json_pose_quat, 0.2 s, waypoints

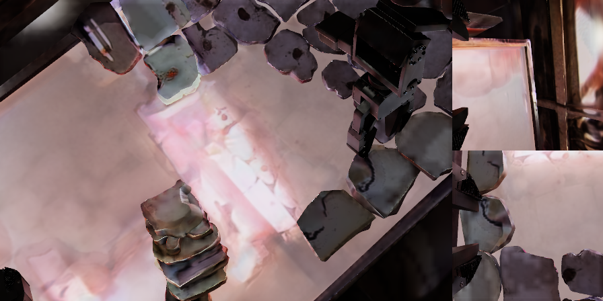R 260 -405 92, -28 10 -95, -5 -99 -9, 44. L 487 228 149, 81 -13 -57, -16 -99 1, 82. Camera 157 14 1157, 23 -20 -95, -65 -76 0
{"right": {"position": [0.260, -0.405, 0.092], "rotation": [0.047, -0.988, 0.018, 0.143], "gripper": 0.044}, "left": {"position": [0.487, 0.228, 0.149], "rotation": [0.039, 0.884, -0.068, 0.461], "gripper": 0.082}}

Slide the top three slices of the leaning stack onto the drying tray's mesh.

{"right": {"position": [0.265, -0.336, 0.096], "rotation": [0.037, -0.992, 0.048, 0.110], "gripper": 0.055}}
